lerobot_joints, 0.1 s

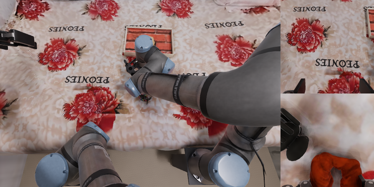R joints -45 -114 -113 -40 84 -76, 503 -24 14, 11 -3 -99, 85 52 7, 62. L joints -43 -53 -111 -85 71 42, 370 374 419, 47 2 -88, 2 -100 -1, 88. Camera 60 1 763, 39 0 -92, -1 -100 0
{"right_j1.pos": -44.8, "right_j2.pos": -113.9, "right_j3.pos": -113.0, "right_j4.pos": -40.2, "right_j5.pos": 84.3, "right_j6.pos": -76.4, "right_grip.pos": 71, "left_j1.pos": -43.4, "left_j2.pos": -52.9, "left_j3.pos": -111.0, "left_j4.pos": -85.4, "left_j5.pos": 70.8, "left_j6.pos": 41.9, "left_grip.pos": 100}

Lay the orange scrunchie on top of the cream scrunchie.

{"right_j1.pos": -44.9, "right_j2.pos": -112.7, "right_j3.pos": -111.9, "right_j4.pos": -43.2, "right_j5.pos": 84.3, "right_j6.pos": -76.5, "right_grip.pos": 57, "left_j1.pos": -43.4, "left_j2.pos": -52.9, "left_j3.pos": -111.0, "left_j4.pos": -85.4, "left_j5.pos": 70.8, "left_j6.pos": 41.9, "left_grip.pos": 100}
